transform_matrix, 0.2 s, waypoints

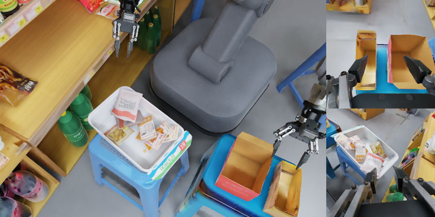R 359 -130 203, 66 38 -64, 69 -65 32, 36. L 315 499 161, 72 15 -67, 21 -98 0, 75. Camera 762 372 960, -38 -30 -88, -64 77 2
right matrix: 0.293 0.690 0.662 0.359 0.659 -0.648 0.383 -0.130 0.693 0.324 -0.644 0.203; gripper: 0.036
left matrix: 0.657 0.213 0.723 0.315 0.146 -0.977 0.155 0.499 0.739 0.004 -0.673 0.161; gripper: 0.075

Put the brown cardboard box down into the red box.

right matrix: 0.292 0.690 0.662 0.359 0.660 -0.646 0.383 -0.130 0.692 0.325 -0.644 0.203
left matrix: 0.666 0.213 0.714 0.286 0.150 -0.977 0.151 0.522 0.730 0.006 -0.683 0.149; gripper: 0.088
